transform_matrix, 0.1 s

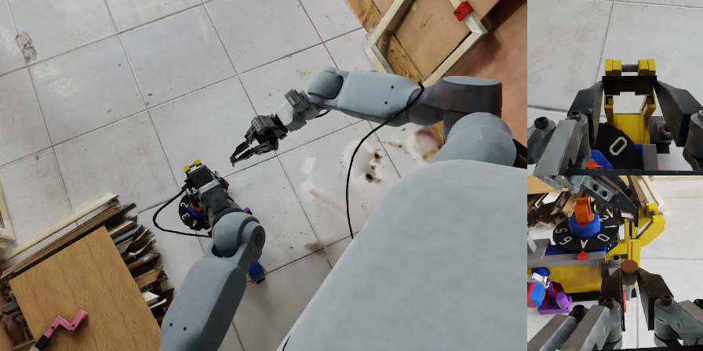R 422 -228 142, 36 83 -43, 92 -39 0, 13. L 468 -133 159, 72 -28 -64, -36 -93 0, 42. Camera 124 44 1181, 19 -26 -95, -80 -60 0
right matrix: 0.165 0.920 0.355 0.422 0.394 -0.392 0.832 -0.228 0.904 0.002 -0.427 0.142; gripper: 0.013
left matrix: 0.593 -0.360 0.720 0.468 -0.233 -0.933 -0.275 -0.133 0.771 -0.004 -0.637 0.159; gripper: 0.042

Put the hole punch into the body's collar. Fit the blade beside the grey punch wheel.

right matrix: 0.166 0.920 0.355 0.422 0.393 -0.392 0.832 -0.228 0.904 0.002 -0.427 0.142; gripper: 0.000
left matrix: 0.593 -0.363 0.719 0.466 -0.232 -0.932 -0.279 -0.134 0.771 -0.002 -0.637 0.159; gripper: 0.000
